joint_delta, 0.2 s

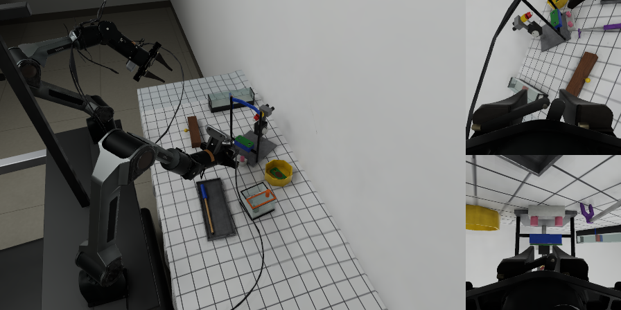R joints 41 114 -55 11 -32 -9, 408 22 88, 75 51 -42, -57 82 -1, 27. L joints 21 48 -42 -39 55 -71, 245 288 245, 72 -21 -67, -69 -37 -62, 40. Camera 199 -694 836, 20 67 -72, 96 -28 0

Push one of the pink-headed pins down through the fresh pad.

R477536498472463524501 L500500500500500500501
